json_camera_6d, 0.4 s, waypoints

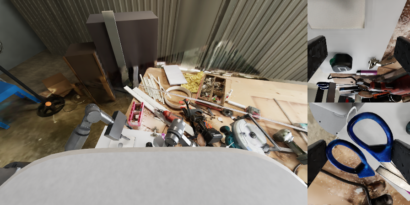R 57 353 674, -5 64 77, -60 -64 49, 69. L -173 221 744, 46 60 65, 13 -78 61, 72. Base. Camera 833, 0 -61 -79
{"right": {"position": [0.057, 0.353, 0.674], "rotation": [-0.800, 0.433, -0.415, -0.597, -0.637, 0.487], "gripper": 0.069}, "left": {"position": [-0.173, 0.221, 0.744], "rotation": [-0.876, 0.197, 0.440, 0.134, -0.778, 0.614], "gripper": 0.072}, "base": [0.000, 0.000, 0.000]}

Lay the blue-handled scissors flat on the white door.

{"right": {"position": [0.041, 0.380, 0.709], "rotation": [-0.799, 0.438, -0.413, -0.600, -0.631, 0.491], "gripper": 0.028}, "left": {"position": [-0.173, 0.221, 0.744], "rotation": [-0.876, 0.197, 0.439, 0.133, -0.777, 0.615], "gripper": 0.072}, "base": [0.000, 0.000, 0.000]}
